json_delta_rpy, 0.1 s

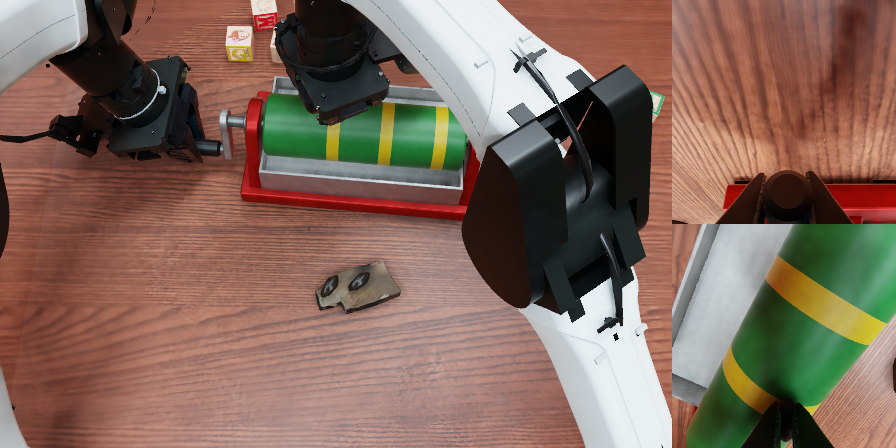R 388 6 127, -1 1 -100, -91 -42 0, 6. L 403 154 41, -1 -37 -93, 99 -10 3, 18. Camera -2 2 715, 42 0 -91, 0 -100 0

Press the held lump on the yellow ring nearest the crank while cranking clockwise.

{"right": {"grip": 0.00}, "left": {"position": {"x": 3.1, "y": -1.0, "z": 0.2}, "grip": 0.14}}
